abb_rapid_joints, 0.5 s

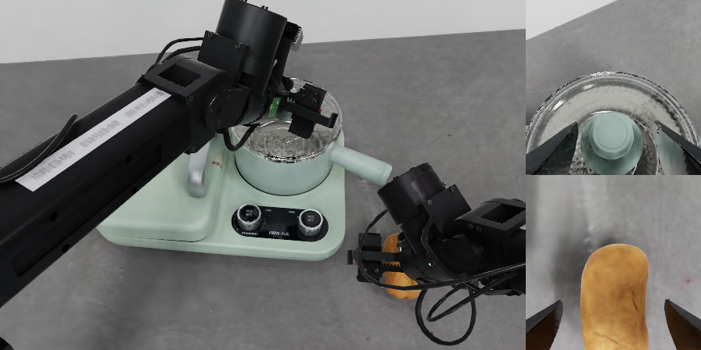R joints 24 91 52 -30 9 32, 321 -198 35, 36 -5 -93, -16 -99 0, 75. L joints -36 126 117 -29 0 0, 508 -56 181, 63 -44 -64, -57 -82 1, 54. Camera 73 16 607, 59 -5 -81, -9 -100 0
T_ROB_R: MoveAbsJ [24.1,90.8,52.1,-29.6,9.5,32.2], vmax, fine, tool0;
T_ROB_R: g_MoveTo 75.4;
T_ROB_L: MoveAbsJ [-36.2,126.2,117.1,-28.9,-0.1,-0.3], vmax, fine, tool0;
T_ROB_L: g_MoveTo 53.7;

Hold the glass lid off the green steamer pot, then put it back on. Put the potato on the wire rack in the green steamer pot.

T_ROB_R: g_MoveTo 61.9;
T_ROB_L: MoveAbsJ [-35.8,126.7,118.1,-29.4,0.6,0.3], vmax, fine, tool0;
T_ROB_L: g_MoveTo 37.2;
